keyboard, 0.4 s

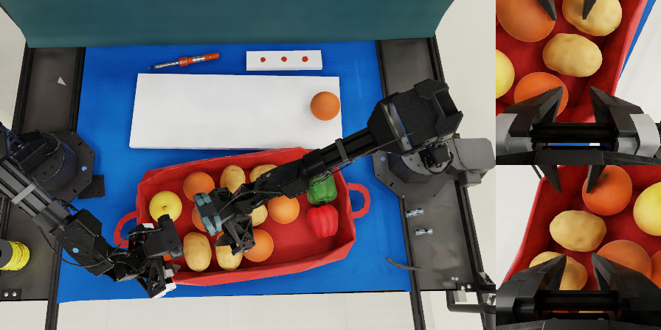R -81 902 105, -56 73 -39, -44 14 89, 33. L -168 896 54, 45 89 8, 43 -14 -89, 35. Camera 977, 0 95 30, 100 0 0

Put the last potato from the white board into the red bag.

L> x1
